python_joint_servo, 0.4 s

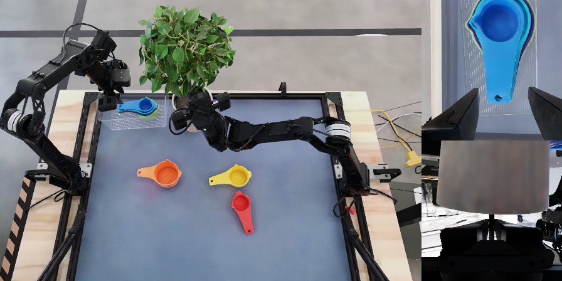R joints -11 122 88 19 53 11, 242 67 213, 89 42 -17, -43 90 -4, 9. L joints 70 96 75 -63 12 66, 290 319 124, 2 -26 -96, -100 -6 0, 40. Camera -287 13 1027, 42 -1 -91, 0 -100 1
right.servo_j([-0.192, 2.136, 1.528, 0.328, 0.925, 0.186])
right.gripper.move(0.009)
left.servo_j([1.224, 1.669, 1.303, -1.098, 0.217, 1.159])
left.gripper.move(0.040)

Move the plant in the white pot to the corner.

right.servo_j([-0.192, 2.108, 1.552, 0.305, 0.933, 0.184])
right.gripper.move(0.000)
left.servo_j([1.225, 1.669, 1.353, -1.148, 0.217, 1.159])
left.gripper.move(0.032)
